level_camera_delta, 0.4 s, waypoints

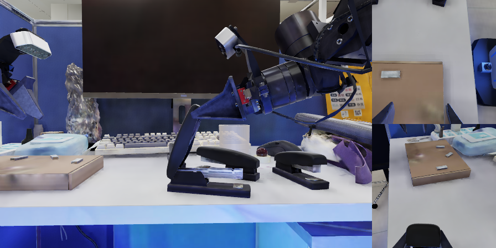R 22 -1 374, -93 32 21, 22 -1 98, 27. L -255 -1 397, 71 71 1, 3 -2 -100, 46. Camera 117, 0 4 100, 100 0 0

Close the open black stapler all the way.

R537561493488504457494 L500500500500500500501
